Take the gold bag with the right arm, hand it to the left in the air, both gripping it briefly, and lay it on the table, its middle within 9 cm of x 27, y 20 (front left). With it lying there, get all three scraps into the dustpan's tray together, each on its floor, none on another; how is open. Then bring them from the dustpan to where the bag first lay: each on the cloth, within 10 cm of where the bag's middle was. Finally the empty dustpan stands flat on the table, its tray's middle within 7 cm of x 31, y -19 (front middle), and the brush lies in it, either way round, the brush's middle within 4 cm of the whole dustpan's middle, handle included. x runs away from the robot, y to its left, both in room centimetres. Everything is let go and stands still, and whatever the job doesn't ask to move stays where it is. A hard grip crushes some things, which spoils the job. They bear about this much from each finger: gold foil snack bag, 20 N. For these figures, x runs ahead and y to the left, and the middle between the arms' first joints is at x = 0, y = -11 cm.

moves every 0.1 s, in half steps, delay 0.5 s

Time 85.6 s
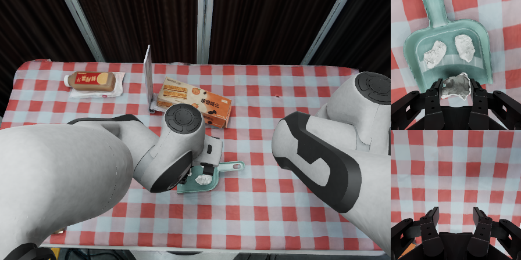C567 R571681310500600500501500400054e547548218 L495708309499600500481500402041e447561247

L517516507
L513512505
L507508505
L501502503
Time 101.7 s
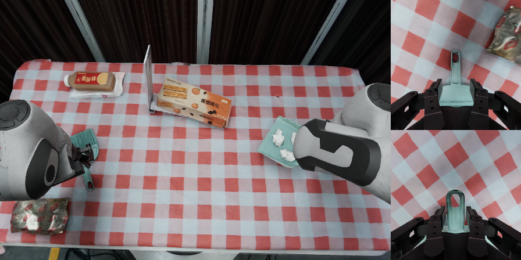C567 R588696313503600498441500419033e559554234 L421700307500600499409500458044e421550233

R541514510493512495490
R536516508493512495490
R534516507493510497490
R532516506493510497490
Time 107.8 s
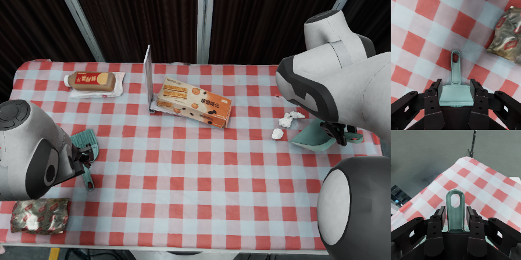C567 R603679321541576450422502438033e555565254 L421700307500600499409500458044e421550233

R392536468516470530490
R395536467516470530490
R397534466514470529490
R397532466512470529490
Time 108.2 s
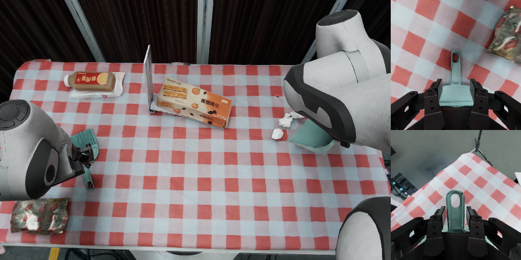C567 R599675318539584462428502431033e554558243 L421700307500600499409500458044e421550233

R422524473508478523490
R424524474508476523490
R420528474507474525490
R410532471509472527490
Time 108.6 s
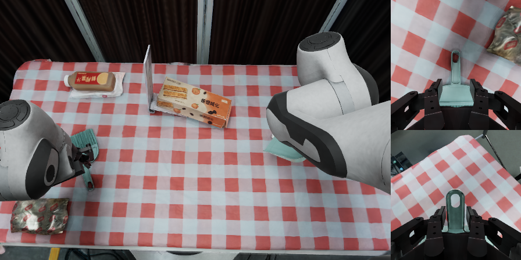C567 R585679313535590473438501421033e551553234 L421700307500600499409500458044e421550233

R426526475506478524490
R425526472506476522490
R420526473506474524490
R410528471507472525490
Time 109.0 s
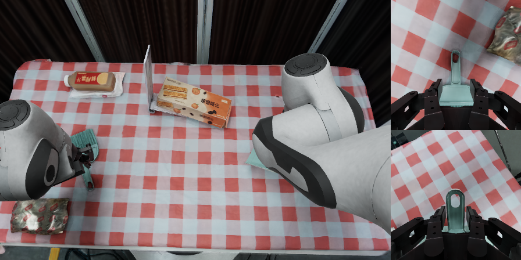C567 R574683309531593481449500414033e549550227 L421700307500600499409500458044e421550233

R425522477506478522490
R426522475507476520490
R422522475508474523490
R412526471507472525490
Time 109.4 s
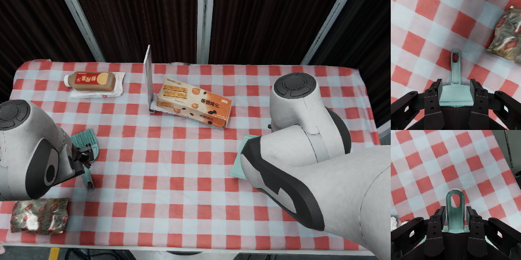C567 R565687305526595485458498409033e547550224 L421700307500600499409500458044e421550233

R430520476507478520490
R430520476507476520490
R427522477509476521490
R423522478509474521490
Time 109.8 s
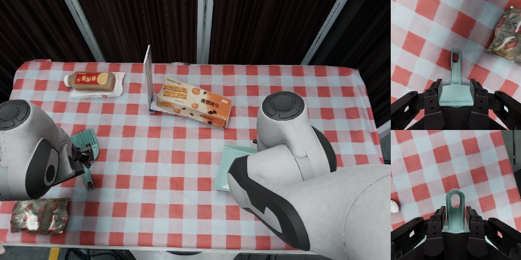C567 R554691300520598490469496405033e546549221 L421700307500600499409500458044e421550233

R433520480508478518490
R448526486506482513490
R464528494506488511490
R473532502504492510490
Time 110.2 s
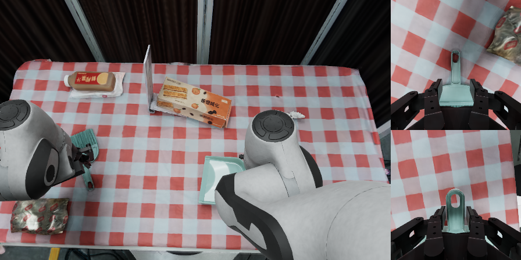C567 R542696295511599494483496402033e544549220 L421700307500600499409500458044e421550233

R479536504503494510490
R480538507501494509490
R479538509501496509490
R478538511501496509490
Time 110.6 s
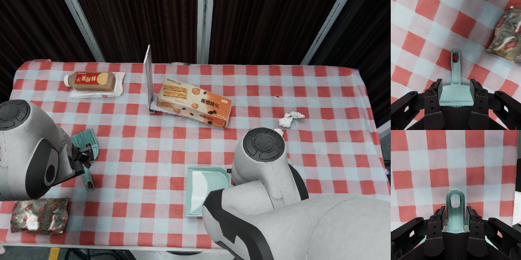C567 R534699291506600497494498400033e543549220 L421700307500600499409500458044e421550233

R478536511501496509490
R479534509501496507490
R481530510501496507490
R485524511501498507490
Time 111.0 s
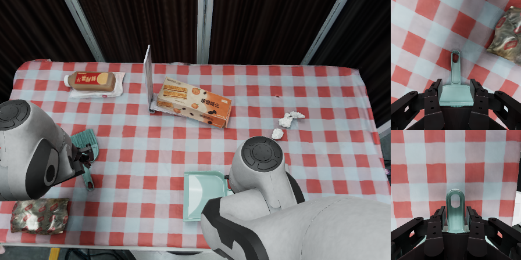C567 R532702289504600499497499400033e542549221 L421700307500600499409500458044e421550233

R487520512502498505490
R488516513
R490514513
R490514513
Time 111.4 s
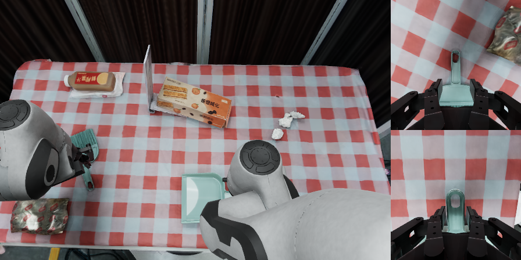C567 R530705289503600499498499400033e542550225 L421700307500600499409500458044e421550233

R492514510
R494512509
R494508509
R496502509
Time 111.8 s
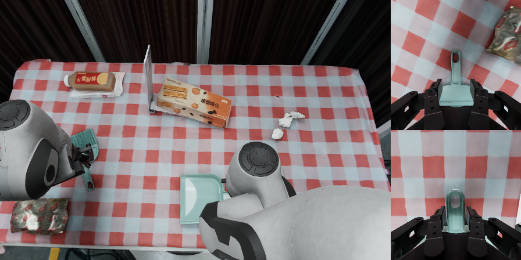C567 R530706289502600499498499400033e542550226 L421700307500600499409500458044e421550233

R497498507
R499496504
hold
hold
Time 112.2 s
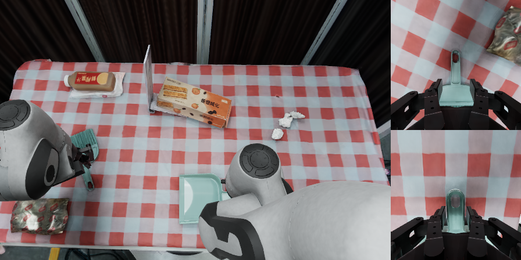C567 R529707289501600500499500400033e542551228 L421700307500600499409500458044e421550233

R501498496
R501498496
R501498496
R501498496
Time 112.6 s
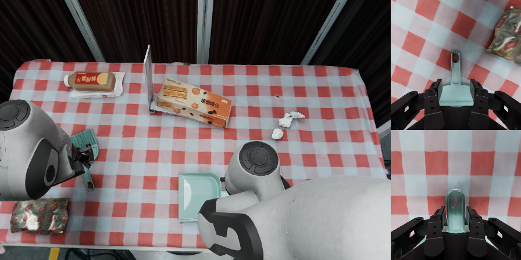C567 R528708290500600500499500400033e542551230 L421700307500600499409500458044e421550233

R501498496
R501498496
R501498496
R501498496
R501498496
R501498496
R501498496
R503498499
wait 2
R503496499500500500522 L500522500
R503496499500500500522 L500544500
R504466500500500500522 L499556502
R506436500500500500515 L500564504
R506414502 L501566509
R524402505 L503562510500500500500
R542400504 L504556512
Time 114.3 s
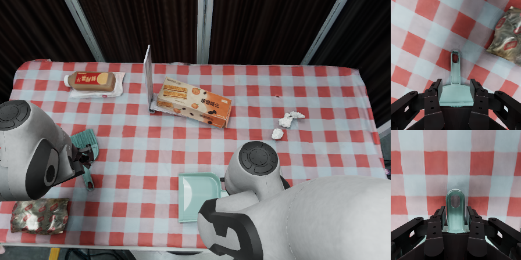C567 R528708290500600500499500400036e542551229 L421700307500600499409500458044e421551233

R549416500 L502546516
R569434500 L502538518
R584448499 L501532520
R594454501 L501528520
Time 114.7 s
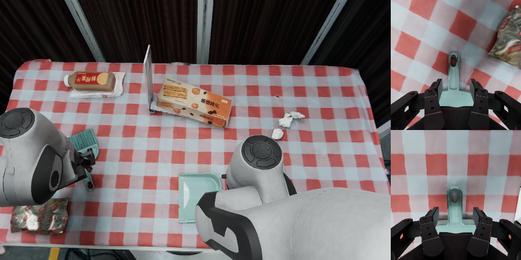C567 R529702290500600498499498400055e542549222 L420706306500600499410500457044e422552238

R600456503 L501524520
R602456504 L501524520
R603452507 L499522519
R604450509 L499522519
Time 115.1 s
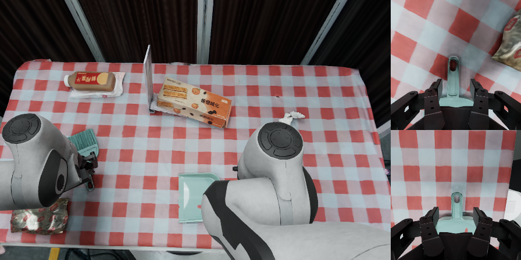C567 R535689291500600499499499400055e543547206 L420710305500600499410499456044e423554242

R608448511 L500522517
R610448511500498494500 L499520514
R610450510500498494500 L496518509
R612450510499498493500 L496510505
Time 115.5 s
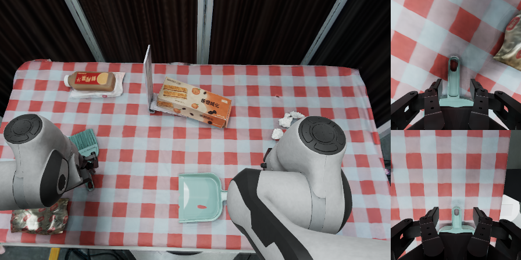C567 R547683291498600499498499400055e544547199 L421711305500600499410499456044e423554244

R613450508499498493500 L497502503
R588464507499498493500 L500496500
R562478506499498493500 L503492499
R540492501499498493500 L503492497
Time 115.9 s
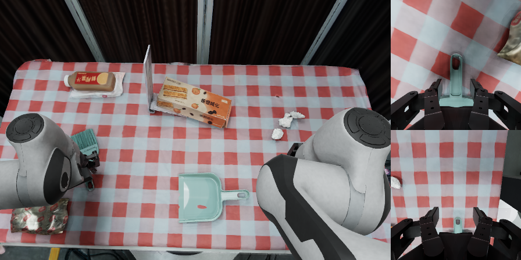C567 R560676291497600500498500400055e545548194 L421712307500600500410500457044e423556246

R529498498497498492500 L501492496500500500460
R527500498497498492500 L501492496500500500460
R527498498497498492500 L501492496500500500460
R525498501499500493500 L501492496500500500473
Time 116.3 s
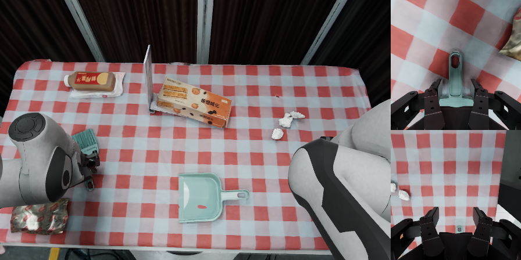C567 R571669293496600501498501400055e546548192 L420714308500600499410500457044e423557249

R519498501 L501492496500500500480
R512500503 L501492496500500500480
R504502501 L500494494500500500480
R499504502 L501496492
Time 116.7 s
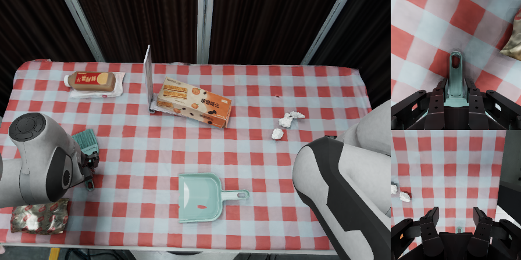C567 R573669292497600500499500400055e546548192 L420714308500600499409500457024e423557249

R499504504 L499500491
R499504504 L500500494
R499504504
R499504504 L501470498
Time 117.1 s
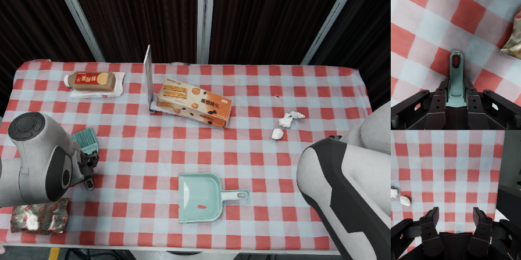C567 R575668292500600500500500400055e546548192 L420714308500600500409500457020e423557248

R499504504 L502440501
R499504504 L504412501
R499502504 L502422501
L524424494502490501490
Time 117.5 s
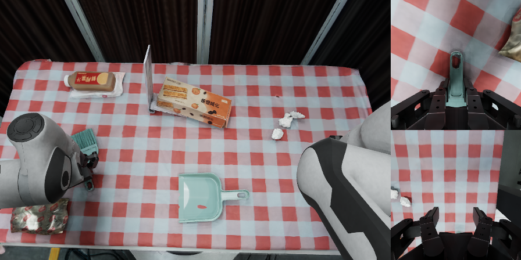C567 R576668292500600500499500400055e546548192 L421713308500600500409500457020e423556247

L544434487500482500490
L548452487498482499490
L565468487498478499490
L576482487498474499490
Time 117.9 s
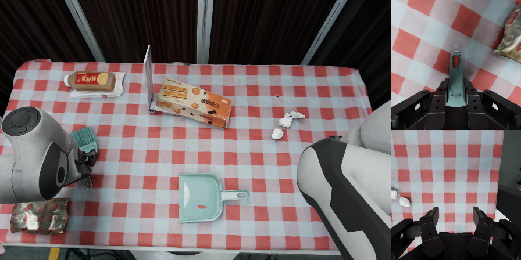C567 R576669292500600500499500400055e546548193 L421707308501600499409500458020e423553241

L588494485497468497490
L574500488499474497490
L575500489497474497490
L580498489497470497490
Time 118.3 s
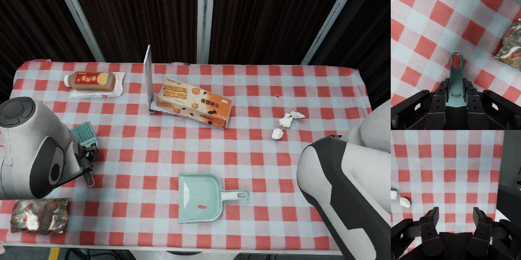C567 R576669293500600500499500400055e546548193 L427697306502600498412501452020e422549230

L591496489498466495490
L578496492498472495490
L582494494498472495490
L583494497498470495490
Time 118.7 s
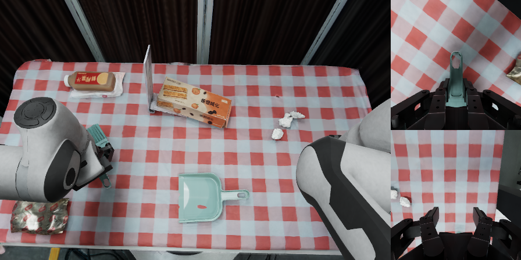C567 R575669293500600500499500400055e546548193 L438695304504600497418502442020e424549226

L594494497498466495490
L580494500498472495490
L584494499498472495490
L588496501498468495490
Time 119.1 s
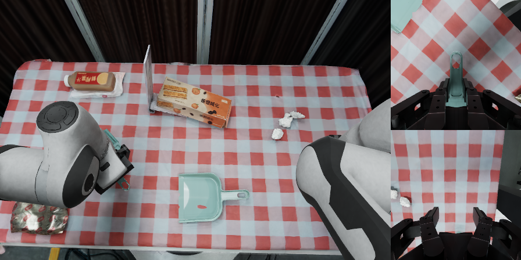C567 R575669293500600500499500400055e546548193 L450695301506600497427502432020e426549226

L599496501496466494490
L585500502496472494490
L590502501496472494490
L592506502496468494490
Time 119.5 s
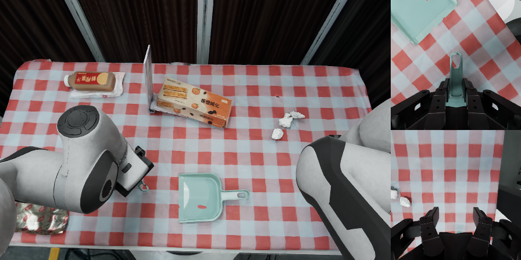C567 R575669293500600500499500400055e546548193 L461694299509600496436503423020e428549225

L601508501496466494490
L588512505495472496490
L593514505496472494490
L598516507496468494490
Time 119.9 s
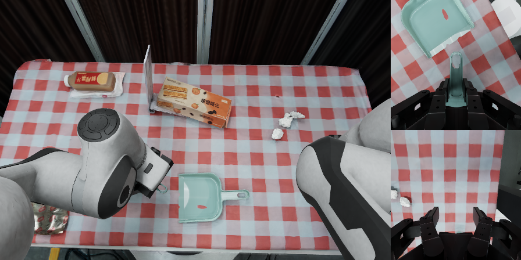C567 R575669293500600500499500400055e546548193 L472692297511599497446504416020e429549224

L608516504496464494490
L594518507496470494490
L597518504496470494490
L601518506497470492490
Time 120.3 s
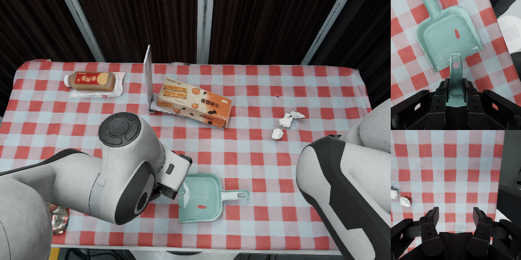C567 R575669293500600500499500400055e546548193 L484690294514599497459503409020e432549224

L610516505497466492490
L595518505497472492490
L597524504495468491490
L597530504495466491490
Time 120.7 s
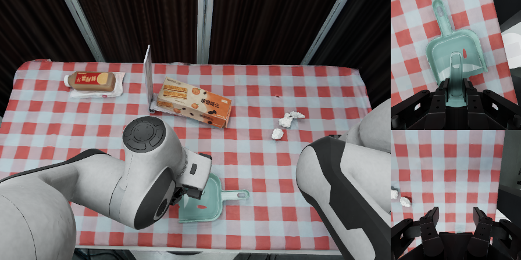C567 R575669293500600500499500400055e546548193 L496689292516599498472502404020e435550225

L599532505495464491490
L581532507496474494490
L561546509497482497490
L542556514499490497490
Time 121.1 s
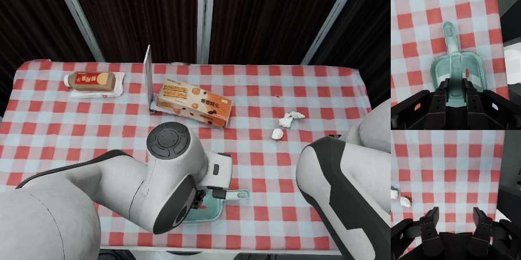C567 R575669293500600500499500400055e546548193 L508689290519598499485502401020e438551228

L529560518499492497490
L525560519501494498490
L526554517
L526546515
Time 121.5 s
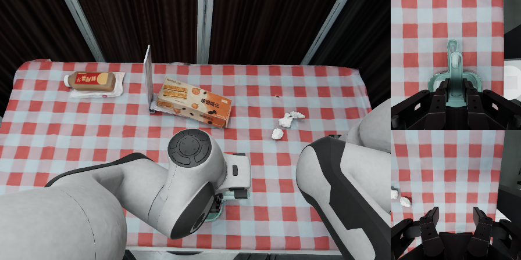C567 R575669293500600500499500400055e546548193 L518690289522598500498500400020e442553231

L527542513
L527540513
L527540513
L527538513
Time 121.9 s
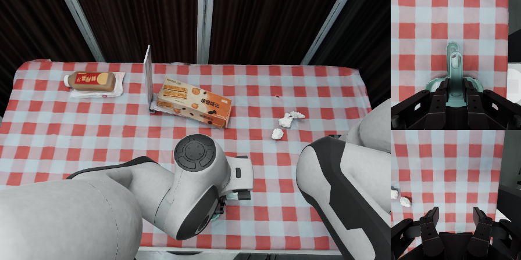C567 R575669293500600500499500400055e546548193 L519695289522598500500500400020e445555234

L525532514
L525528514
L523524513
L523520513
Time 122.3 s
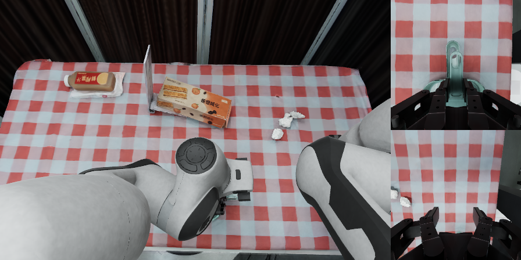C567 R575669293500600500499500400055e546548193 L520699289522598500500500400020e447556237

L523520513
L521520513
L519520512
L514518508
